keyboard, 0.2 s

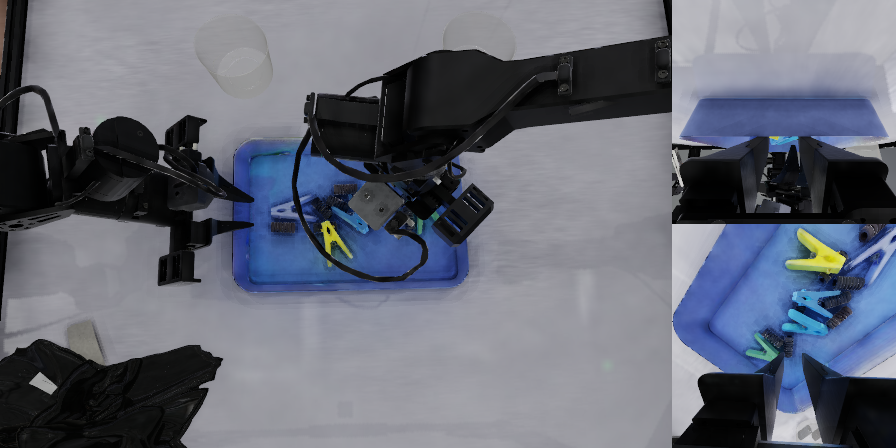R 82 670 188, 0 100 0, -71 0 70, 20. L -107 667 157, 78 63 1, -1 0 100, 25. Camera 707, 0 98 21, 100 0 0

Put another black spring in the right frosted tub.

R> f13 x1 L> x1
